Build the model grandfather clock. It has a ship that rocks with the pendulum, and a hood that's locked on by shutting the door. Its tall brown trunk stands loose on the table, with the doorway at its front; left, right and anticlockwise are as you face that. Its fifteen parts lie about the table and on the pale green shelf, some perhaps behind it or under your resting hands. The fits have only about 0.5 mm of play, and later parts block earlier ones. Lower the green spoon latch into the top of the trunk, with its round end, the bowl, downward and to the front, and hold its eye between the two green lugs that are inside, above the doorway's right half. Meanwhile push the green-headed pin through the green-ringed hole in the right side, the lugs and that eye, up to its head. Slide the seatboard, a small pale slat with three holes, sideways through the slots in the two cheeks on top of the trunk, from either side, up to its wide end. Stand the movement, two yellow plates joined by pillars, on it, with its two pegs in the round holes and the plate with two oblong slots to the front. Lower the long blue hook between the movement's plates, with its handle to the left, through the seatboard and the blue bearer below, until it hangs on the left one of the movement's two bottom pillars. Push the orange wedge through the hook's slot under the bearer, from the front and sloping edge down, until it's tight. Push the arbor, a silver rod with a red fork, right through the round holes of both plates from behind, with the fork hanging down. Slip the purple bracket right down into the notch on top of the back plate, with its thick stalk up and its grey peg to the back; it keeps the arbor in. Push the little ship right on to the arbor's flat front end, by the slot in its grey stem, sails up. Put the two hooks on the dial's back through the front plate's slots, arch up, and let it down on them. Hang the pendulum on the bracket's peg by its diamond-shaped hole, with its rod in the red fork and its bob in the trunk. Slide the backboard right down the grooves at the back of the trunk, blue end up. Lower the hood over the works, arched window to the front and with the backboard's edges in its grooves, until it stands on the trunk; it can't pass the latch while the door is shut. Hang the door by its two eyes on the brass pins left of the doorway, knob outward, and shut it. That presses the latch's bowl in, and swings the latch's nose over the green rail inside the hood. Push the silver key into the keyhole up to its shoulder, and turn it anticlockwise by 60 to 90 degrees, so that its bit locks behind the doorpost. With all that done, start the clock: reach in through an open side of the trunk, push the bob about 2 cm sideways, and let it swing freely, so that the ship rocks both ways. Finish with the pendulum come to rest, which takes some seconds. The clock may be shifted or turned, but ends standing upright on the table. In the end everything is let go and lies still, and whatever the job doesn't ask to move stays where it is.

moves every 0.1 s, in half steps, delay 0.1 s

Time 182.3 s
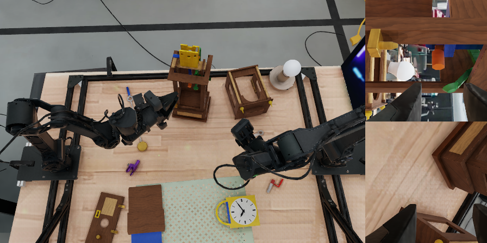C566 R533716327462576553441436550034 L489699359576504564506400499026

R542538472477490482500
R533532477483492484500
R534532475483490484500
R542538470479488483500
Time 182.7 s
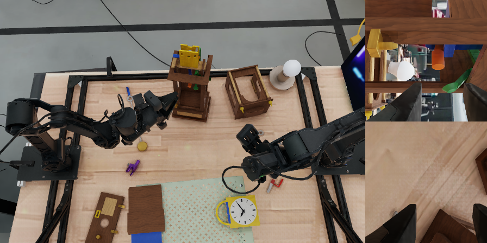C566 R540722323468585542434448554034 L489699359576504564506400499026

R534532475482492486500
R531530476482492486500
R541536469479488483500
R534530475482490486500
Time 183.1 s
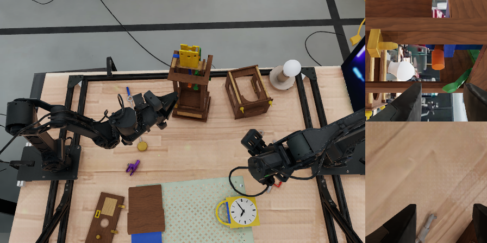C566 R548729317476594526425465556034 L489699359576504564506400499026

R535530473482490486500
R541534469476490484500
R534528475482492486500
R531524478485492490500
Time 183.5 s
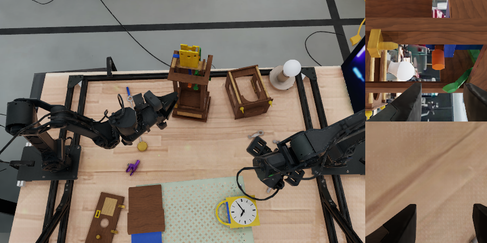C566 R555735312485598511418481554034 L489699359576504564507400499026

R531528478483492489500
R534528475482490486500
R519516484489494491500
R515512489491496494500
